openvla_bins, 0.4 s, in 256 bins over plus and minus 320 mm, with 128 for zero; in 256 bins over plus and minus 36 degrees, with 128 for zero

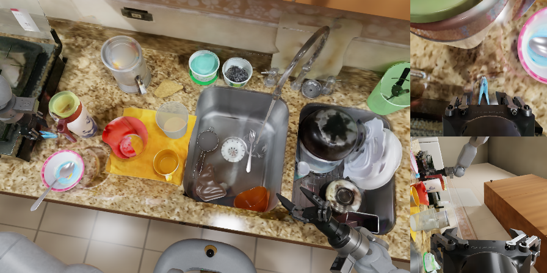R 212 141 769, -76 -64 -7, 34 -32 -88, 101. L -564 -14 1052, 0 34 94, -3 94 -34, 47. Camera 1265, 0 -33 -94

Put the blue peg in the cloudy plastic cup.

128 128 128 128 128 128 255 128 130 133 128 127 126 121
